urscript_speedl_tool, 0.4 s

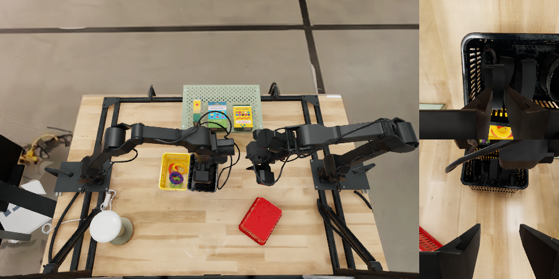R 130 849 310, -57 82 0, 0 0 100, 38. L -31 940 348, 0 99 10, -6 10 -99, 11. Camera 1025, -1 90 43, 100 1 0

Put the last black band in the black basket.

speedl(in_tool([-0.001, 0.001, -0.001, 0.01, 0.01, -0.01]), a=5) # right
rq_move(131) # right
speedl(in_tool([-0.002, 0.003, 0.047, 0.00, -0.01, 0.00]), a=5) # left
rq_move(174) # left
